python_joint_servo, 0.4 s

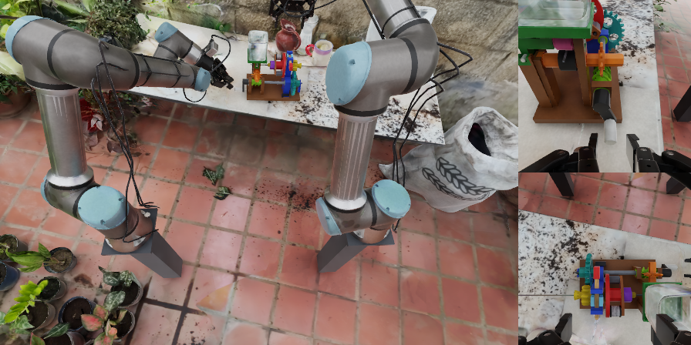R joints 101 -68 60 -82 -88 12, 612 -155 307, -1 3 -100, 2 100 3, 87. L joints 61 -62 103 -155 -127 -125, 574 67 86, -2 -68 -73, -100 2 1, 34. Camera -341 3 944, 49 -4 -87, -4 -100 2
right.servo_j([1.754, -1.179, 1.054, -1.439, -1.540, 0.203])
right.gripper.move(0.087)
left.servo_j([1.072, -1.075, 1.806, -2.700, -2.218, -2.181])
left.gripper.move(0.034)

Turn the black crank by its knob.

right.servo_j([1.620, -1.303, 1.205, -1.467, -1.541, 0.068])
right.gripper.move(0.088)
left.servo_j([1.072, -1.075, 1.805, -2.701, -2.218, -2.181])
